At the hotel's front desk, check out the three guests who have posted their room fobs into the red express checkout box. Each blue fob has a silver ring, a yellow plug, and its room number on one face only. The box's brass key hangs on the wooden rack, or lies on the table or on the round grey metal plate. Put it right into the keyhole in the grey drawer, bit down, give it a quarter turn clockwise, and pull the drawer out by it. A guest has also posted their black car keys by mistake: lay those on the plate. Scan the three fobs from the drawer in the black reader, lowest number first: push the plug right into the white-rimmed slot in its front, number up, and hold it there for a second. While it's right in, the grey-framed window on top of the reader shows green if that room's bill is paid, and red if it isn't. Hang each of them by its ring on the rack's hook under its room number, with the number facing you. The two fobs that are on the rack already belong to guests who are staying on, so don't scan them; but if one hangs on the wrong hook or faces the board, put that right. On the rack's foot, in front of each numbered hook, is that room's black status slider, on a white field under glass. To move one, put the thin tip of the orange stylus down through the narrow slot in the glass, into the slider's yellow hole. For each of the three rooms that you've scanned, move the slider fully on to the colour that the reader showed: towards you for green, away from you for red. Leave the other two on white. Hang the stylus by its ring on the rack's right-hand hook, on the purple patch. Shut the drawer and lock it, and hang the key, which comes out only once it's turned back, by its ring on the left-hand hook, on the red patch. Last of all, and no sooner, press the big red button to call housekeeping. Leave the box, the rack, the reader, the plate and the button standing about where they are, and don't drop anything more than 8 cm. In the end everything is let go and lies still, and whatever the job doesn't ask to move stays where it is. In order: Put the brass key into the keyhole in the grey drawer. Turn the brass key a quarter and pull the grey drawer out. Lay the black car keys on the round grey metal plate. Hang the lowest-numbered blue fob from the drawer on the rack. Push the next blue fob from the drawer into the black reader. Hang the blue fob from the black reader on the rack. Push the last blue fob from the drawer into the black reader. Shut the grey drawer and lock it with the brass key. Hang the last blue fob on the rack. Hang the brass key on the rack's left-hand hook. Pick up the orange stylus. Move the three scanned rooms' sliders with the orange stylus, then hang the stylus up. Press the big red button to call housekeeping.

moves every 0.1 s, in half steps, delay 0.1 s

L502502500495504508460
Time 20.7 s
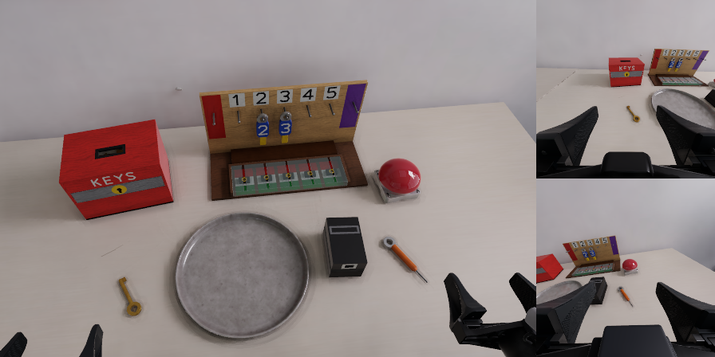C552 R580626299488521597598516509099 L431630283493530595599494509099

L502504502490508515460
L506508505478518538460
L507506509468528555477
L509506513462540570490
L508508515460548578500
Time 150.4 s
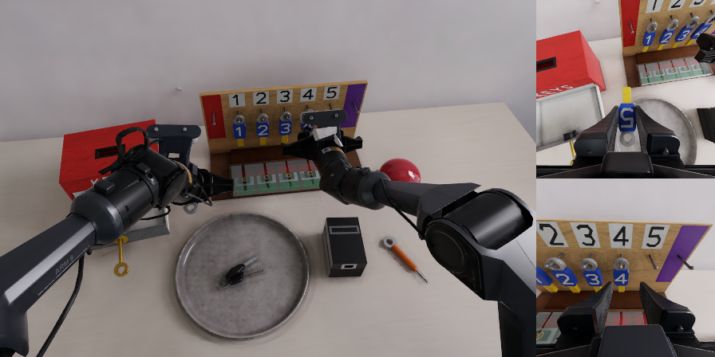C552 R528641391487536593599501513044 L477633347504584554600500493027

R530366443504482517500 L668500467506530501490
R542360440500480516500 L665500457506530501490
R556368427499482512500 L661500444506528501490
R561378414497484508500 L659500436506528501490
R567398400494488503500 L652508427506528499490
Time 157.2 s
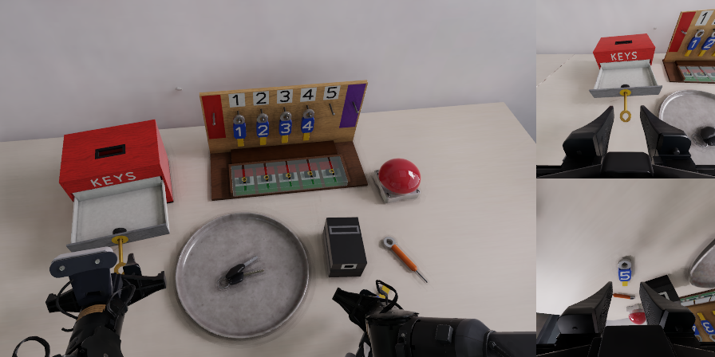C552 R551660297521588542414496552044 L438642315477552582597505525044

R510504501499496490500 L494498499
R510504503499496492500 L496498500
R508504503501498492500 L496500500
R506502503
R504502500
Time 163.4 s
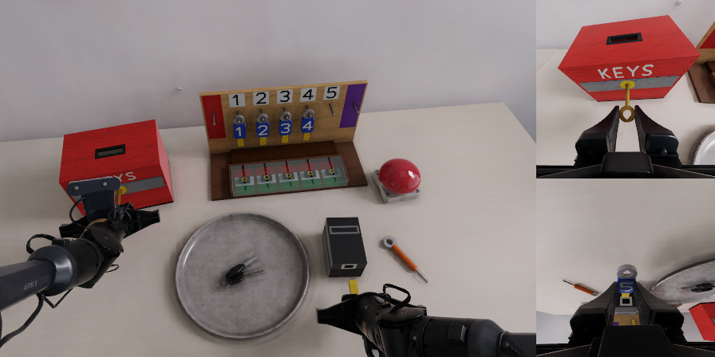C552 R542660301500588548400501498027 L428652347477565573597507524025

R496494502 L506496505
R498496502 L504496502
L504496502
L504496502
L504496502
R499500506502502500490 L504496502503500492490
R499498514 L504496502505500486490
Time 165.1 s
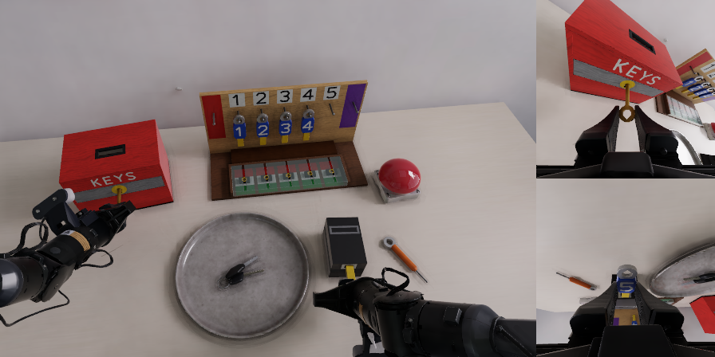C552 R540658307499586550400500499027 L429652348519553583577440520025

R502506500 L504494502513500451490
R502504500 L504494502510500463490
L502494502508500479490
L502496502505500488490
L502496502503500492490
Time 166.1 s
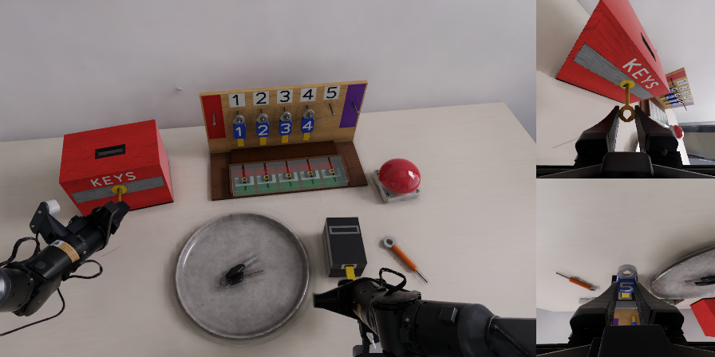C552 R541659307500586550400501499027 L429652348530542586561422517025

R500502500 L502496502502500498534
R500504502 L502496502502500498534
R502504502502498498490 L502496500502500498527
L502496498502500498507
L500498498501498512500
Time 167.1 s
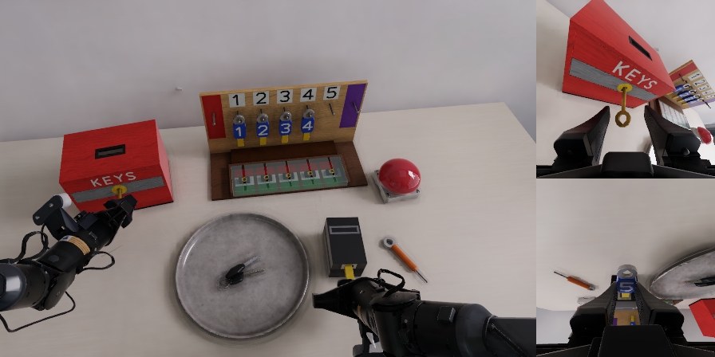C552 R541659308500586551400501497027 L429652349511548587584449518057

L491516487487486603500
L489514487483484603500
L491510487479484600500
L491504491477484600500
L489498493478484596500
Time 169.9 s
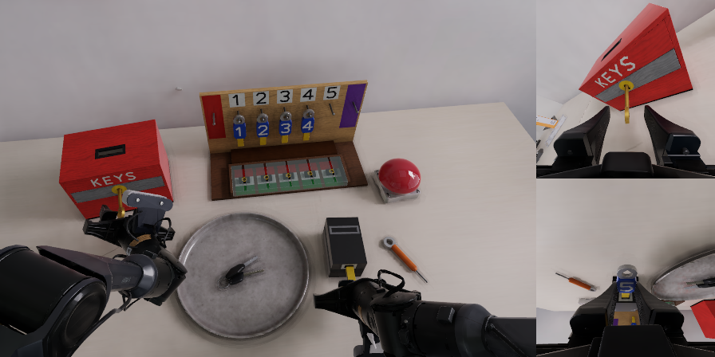C552 R541660308501586551400502499027 L429654348441534573572564528057

R496496524
R500500500
R500500500
hold
hold
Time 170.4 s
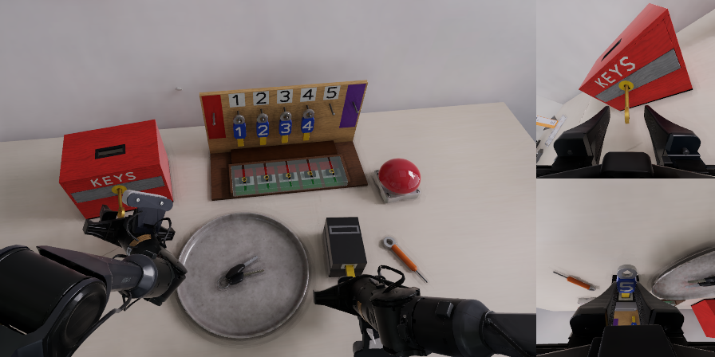C552 R541660309500586551400501498027 L429654348442534573572564528057

R502500502
R502500504
R501500510
R499500512
R498498518
R498498520
R498498520
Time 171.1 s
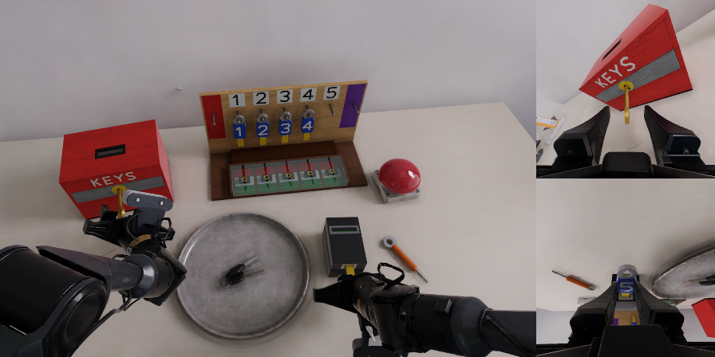C552 R541660311500586551400501498027 L429654348442534574572564528057

R498498520
R498498520
R498498522
R498498520
R498498518
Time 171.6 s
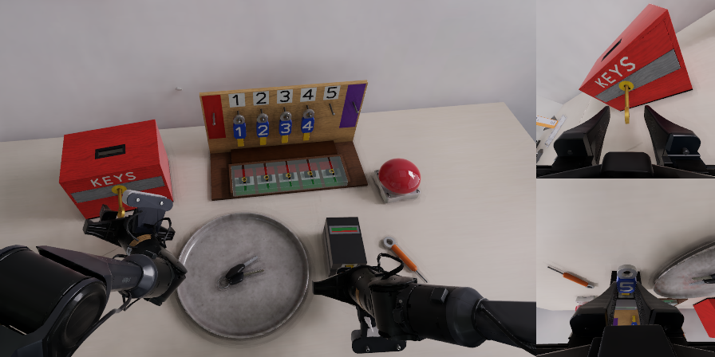C552 R541660314500586551400502498027 L429654348442534574572564528057

R499498512
R497498508
R497498506
R497498506
R497498506
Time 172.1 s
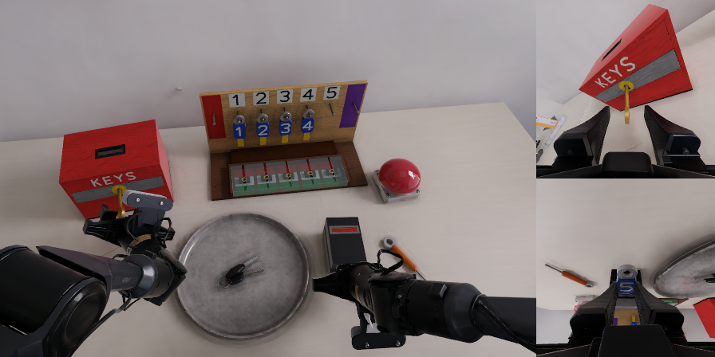C552 R541660315500586551400502498027 L429654348442534574572564528057

R499498506
hold
hold
hold
L500500500500500500460
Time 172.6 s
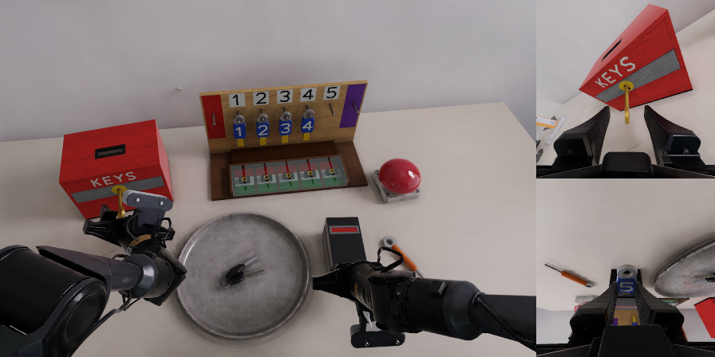C552 R541660315500586551400501498027 L429654348442534574572564528057

L500500500500498500460
L500500500500500500460
L500500500500500500477
L498500500500498500494
L500502500500500500495
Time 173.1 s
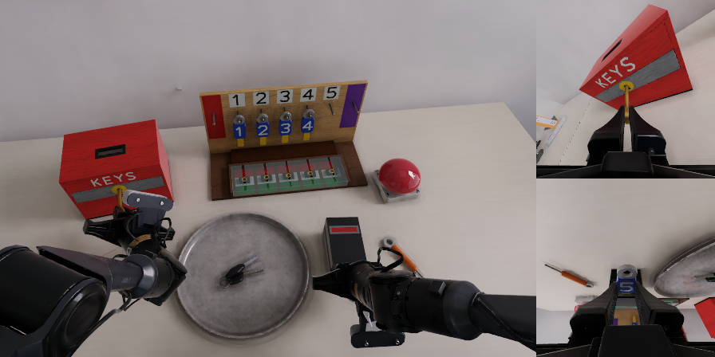C552 R541660315500586551400501498027 L429654348442534574572564528006

L500502500500500500495
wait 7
L500500500498500496495
L500498500497500492495
R500498500 L498496500493504475495
R498500498 L500494500488508461495
R497500488 L502494500495508447495
R496500477 L504498500502508442495
R498500462 L504500500510506439495
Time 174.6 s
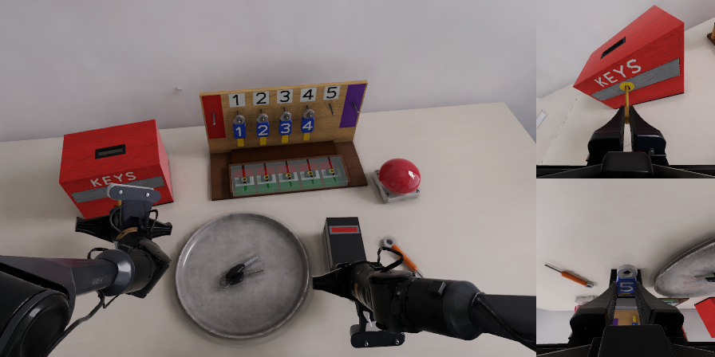C552 R541660315500586551400501499027 L429652348455550574587543524006

R501502450 L506502501513504437495
R502502444 L506502501515504435495
R502502442 L506500501515504435495
R504500444498500500490 L506500501512502439495
R506500446 L506500501512502445495
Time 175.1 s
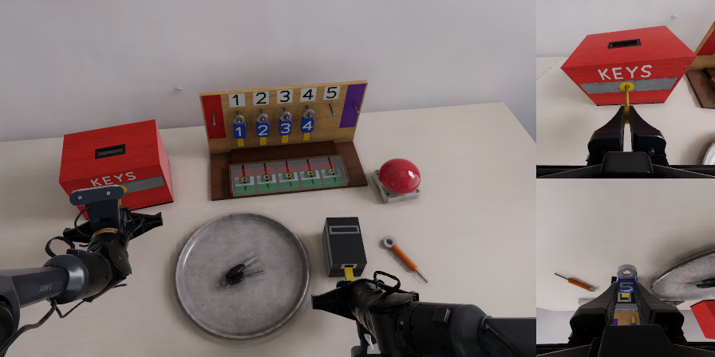C552 R540660305500586551400502497027 L429652348479556580597499526006

R512494459495518508490 L506500501508502465495
R518490466492532515490 L504500498504502480495
R519482472485554527490 L500500498498502500495
R519476476478570534490 L498500498495500512495
R500472478471582543490 L498500498492500519495
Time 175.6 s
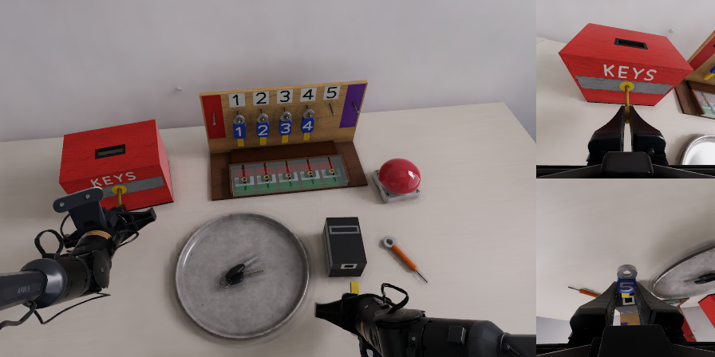C552 R542658299501590544403491521027 L429652348487555582596485525006

R482472480469584551490 L500500498491500525495
R442480494468580559490 L503500494494500517495
R411486507467576567490 L503500488495500510495
R388486535470572573490 L505500488
R377484558474572576490 L506500485
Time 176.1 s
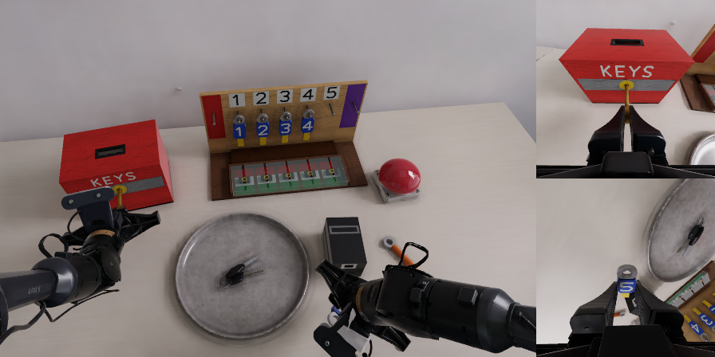C552 R530655301484595526438470573027 L429653347481556580596496526006

R387478585482574577490 L505500488
R397472604486578575490 L503500490
R420466628491582571490 L503500494
R439460644493584570490 L503500494
R468458655497586566490 L503500494
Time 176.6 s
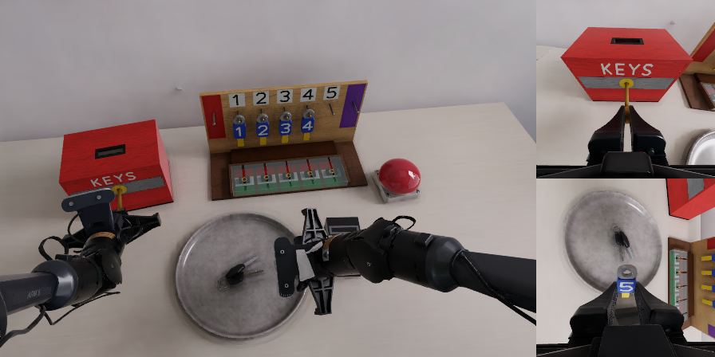C552 R511651323456583535504463593027 L429652346481557580596496526006

R489460662502586562490 L503500494
R517462663504586559490 L502500496
R535464663506586557490
R560468655509586553490
R575472649509586551490
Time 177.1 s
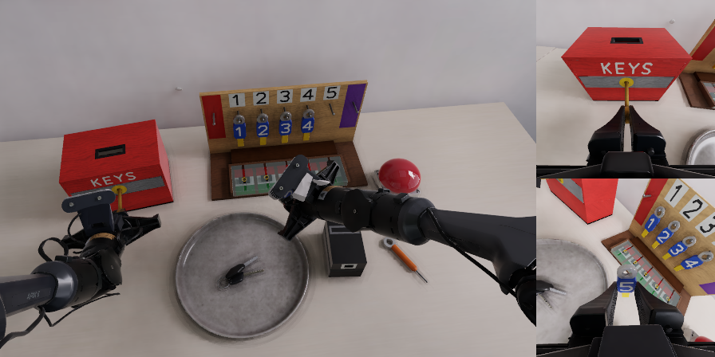C552 R514647358458564564568475569027 L430652346481557580597497526006

R593480634509584547490
R604484621510580543490
R596490599508568535490
R586492579507556529490
R556492558506536521490
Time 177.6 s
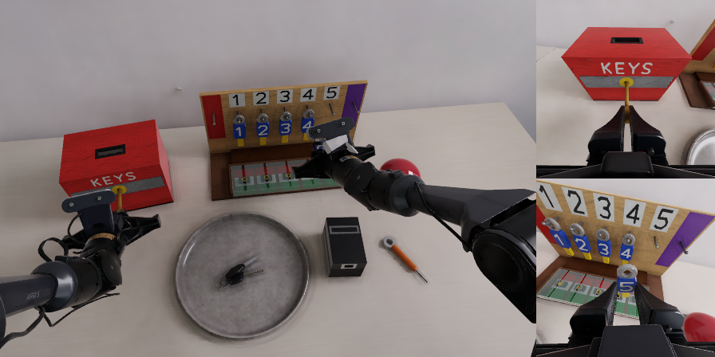C552 R534647383483552584597495522027 L430652346481557580597497526006

R533490546505520513490
R513488530503510506490
R502486518504504504490
R497490508
R494490501
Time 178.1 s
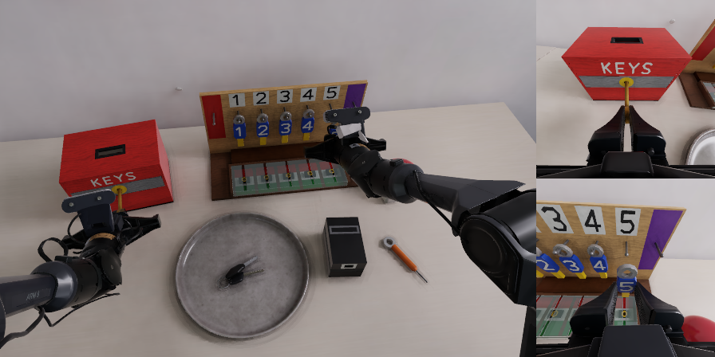C552 R539646390489550586599499513027 L430652346481557580597497526006

R492492499
R490490497
R490490497
R490490497
R492490497
R492490497
R494492497
R496492498
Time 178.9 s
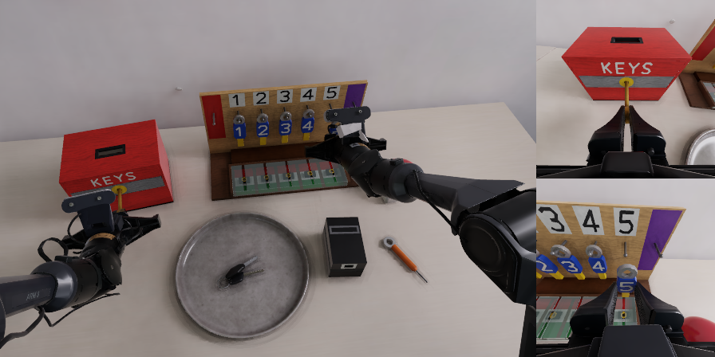C552 R540646390489550586599500513027 L430652346481557580597496526006

R498492498
R498494500
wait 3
R498500504 L502500496
R495500510498500500490 L503500494
R494498519 L506500483
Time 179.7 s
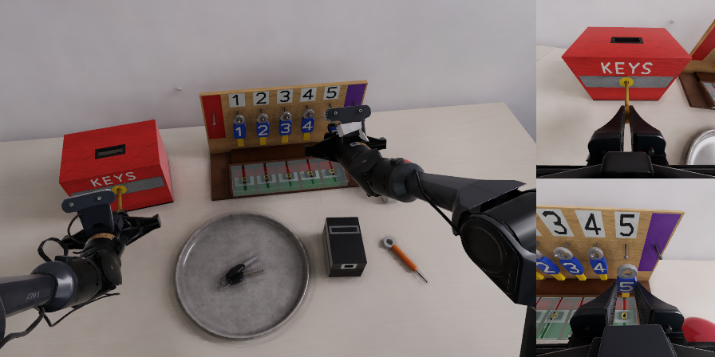C552 R539645391489549586599500513027 L430652345481557580596496526006

R493502525496498502490 L509500475
R496512522 L511500467
R498520516 L508498463
R505520511 L500494464
R507518507 L496492465506496501495
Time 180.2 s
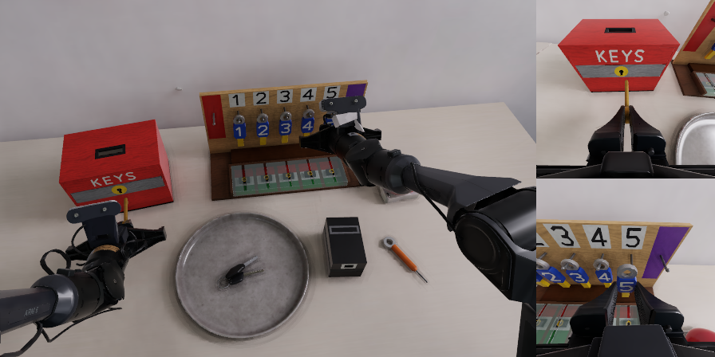C552 R536643394487549586599501515027 L434654338483559579597497523006

R508516505 L495490475508496501495
R508516505 L492490485508494501495
R508518505 L490488495508494501495
R508518505 L490488501506494501495
R506514503 L488488501506494501495
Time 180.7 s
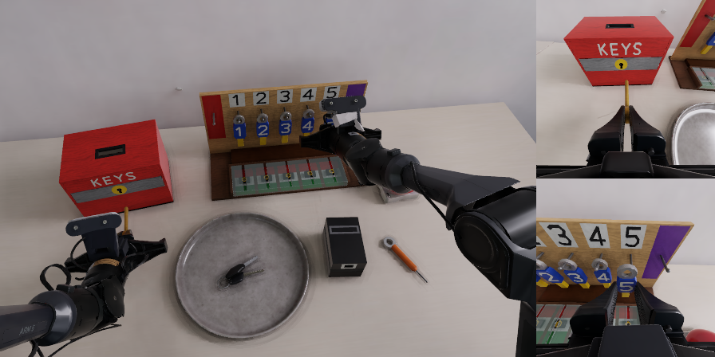C552 R537644394487550586599501514027 L435654334483559579597497523006

R504508502 L488490503506496501495
L488492503506496501495
L490492501504496500495
L494494501
L494498501
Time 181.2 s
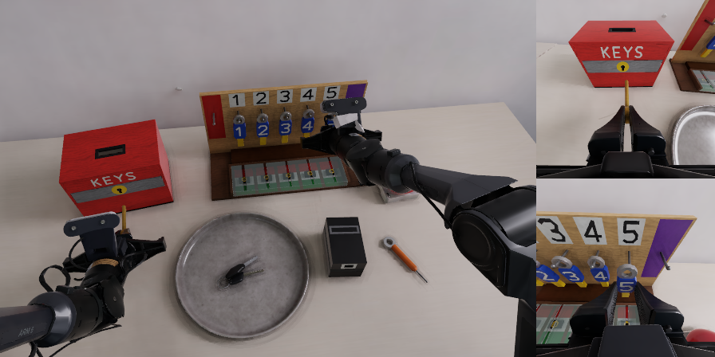C552 R537645395487551585599501514027 L434653335482557580597497524006

L496500502
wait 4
R502502500
R504504500500502500490
R506504501
R504504500
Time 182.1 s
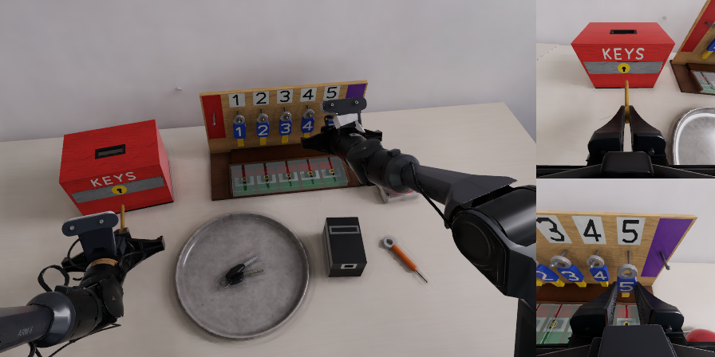C552 R538646395488551585599501514027 L433652335481557580597497524006

R506502501
R504500504
R503500506
R501500508
R501500510
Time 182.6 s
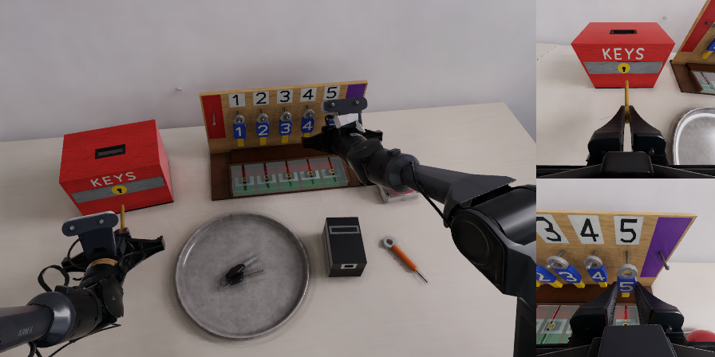C552 R538646396488551585599501513027 L433652335481557580597497524006

R501500510
R501500510
R499500512
R498498516
R499498514
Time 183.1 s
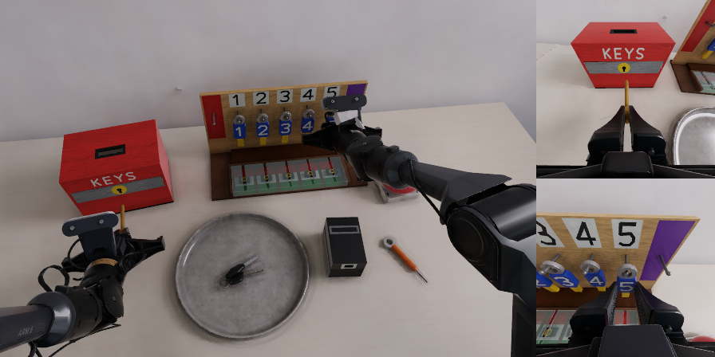C552 R538646398488550586599501513027 L433652335481557580597497524006

R499502512
R499506512
R497506510
R497508506
R498510504
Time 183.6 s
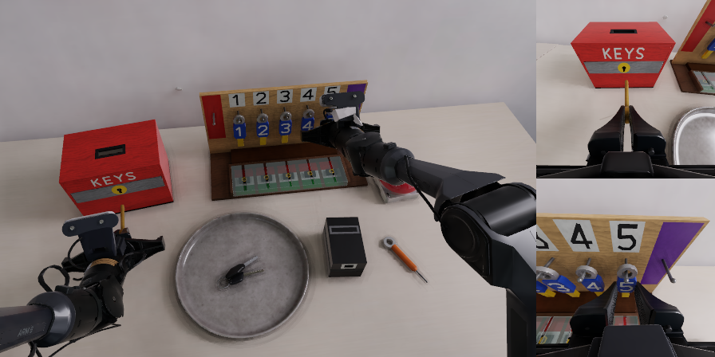C552 R538647401488551585599501513027 L433652335481557580597497524006

R500506502
hold
hold
hold
R500498500502500500518 L502494502503498492495
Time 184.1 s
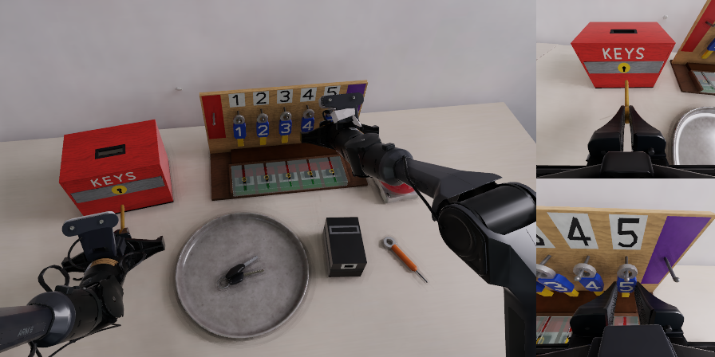C552 R538648401488551585599501513027 L433652335481557580597497524006

R500498500502500500518 L504490504503494486495
R500500498500500500514 L509474513504484464495
R500500496 L518458520505476448495
R502492482 L526436525508470426495
R503486468 L532424523509466414495
